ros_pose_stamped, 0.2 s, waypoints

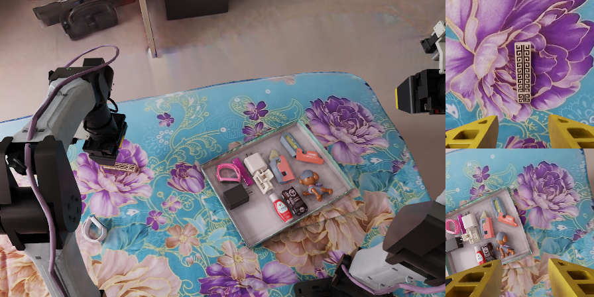R 255 -370 319, 50 15 -85, 0 -99 -17, 36. L 375 205 87, 0 1 -100, 96 -29 -1, 38. Camera -81 19 808, 51 -8 -86, -15 -99 0
right_pose: {position: {x: 0.2548, y: -0.3698, z: 0.3192}, orientation: {x: -0.962, y: 0.022, z: -0.260, w: 0.082}}
right_gripper: {position: 0.0359}
left_pose: {position: {x: 0.3747, y: 0.2053, z: 0.0872}, orientation: {x: -0.804, y: -0.594, z: -0.002, w: 0.005}}
left_gripper: {position: 0.0385}

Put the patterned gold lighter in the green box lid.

right_pose: {position: {x: 0.2549, y: -0.3697, z: 0.3190}, orientation: {x: -0.962, y: 0.022, z: -0.260, w: 0.082}}
right_gripper: {position: 0.0355}
left_pose: {position: {x: 0.3763, y: 0.2036, z: 0.0819}, orientation: {x: -0.804, y: -0.595, z: 0.005, w: 0.006}}
left_gripper: {position: 0.0384}
